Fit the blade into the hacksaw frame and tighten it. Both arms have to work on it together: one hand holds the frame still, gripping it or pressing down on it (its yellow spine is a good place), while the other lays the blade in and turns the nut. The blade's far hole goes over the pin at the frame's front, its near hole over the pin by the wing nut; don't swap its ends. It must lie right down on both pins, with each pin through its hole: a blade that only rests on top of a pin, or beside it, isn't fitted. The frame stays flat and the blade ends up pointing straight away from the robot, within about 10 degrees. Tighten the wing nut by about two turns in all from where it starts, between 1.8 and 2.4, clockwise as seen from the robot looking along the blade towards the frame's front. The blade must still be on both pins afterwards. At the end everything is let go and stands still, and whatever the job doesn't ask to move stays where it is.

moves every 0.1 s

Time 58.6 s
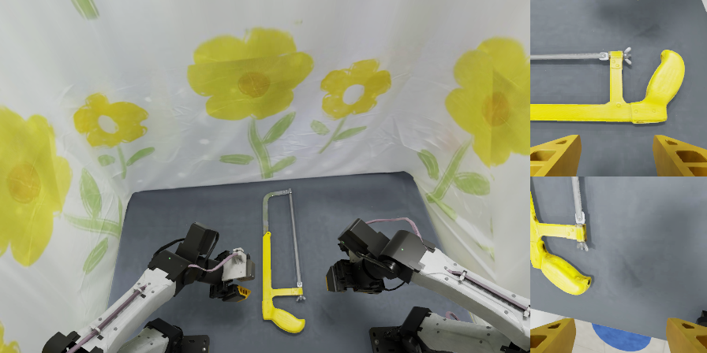C556 R540704305470595498595530502056 L482710311576565497500495400047

L500487508503499498500
L500487508503498498500
L500490507503499499500
L500494504
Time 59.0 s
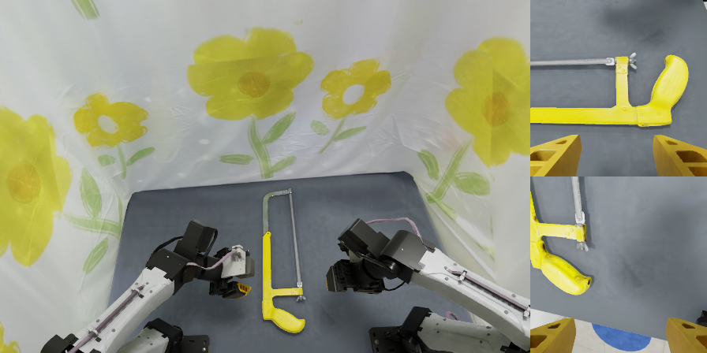C556 R540704305470595498595530502056 L482707313577564499501498400047

L500497502
hold
hold
hold
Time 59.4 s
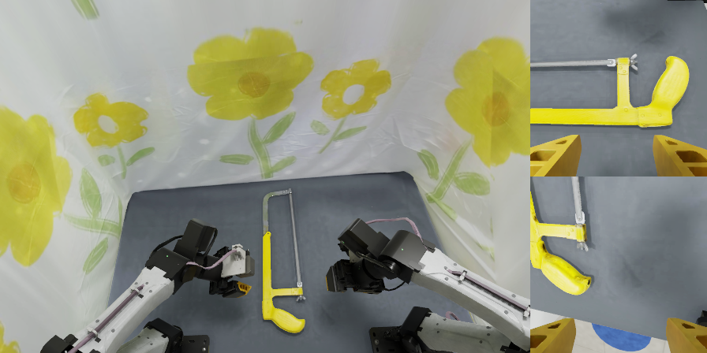C556 R540704305470595498595530502056 L482707313577564499501498400047

hold
hold
hold
hold
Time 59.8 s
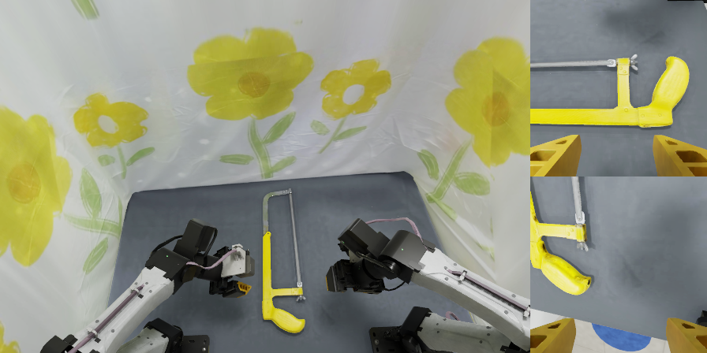C556 R540704305470595498595530502056 L482707313577564499501498400047

hold
hold
hold
hold
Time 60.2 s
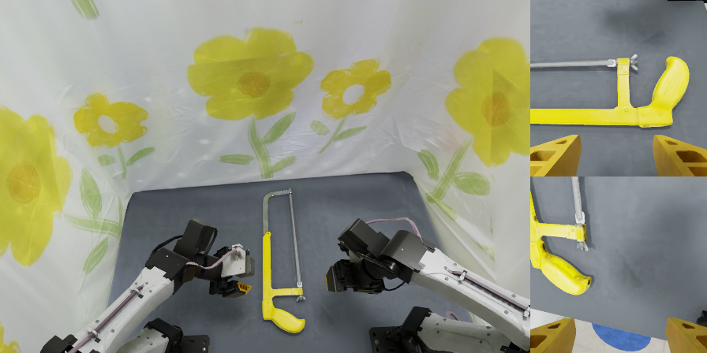C556 R540704305470595498595530502056 L482707313577564499501498400047

done
